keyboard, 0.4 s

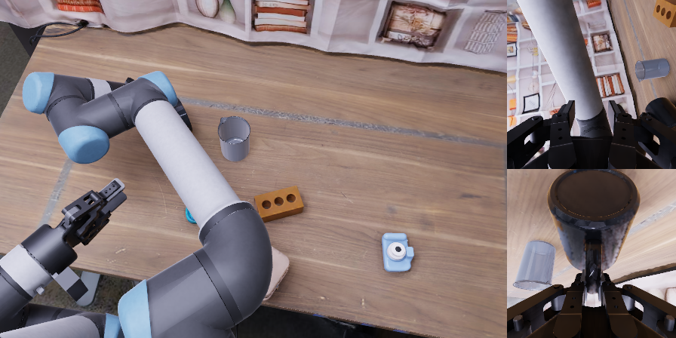R -203 926 622, 66 66 35, -47 0 88, 11. L -232 749 324, 65 9 76, -16 99 3, 40. Camera 1045, 0 90 45, 100 0 0

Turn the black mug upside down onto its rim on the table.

R> r19 j1 x11
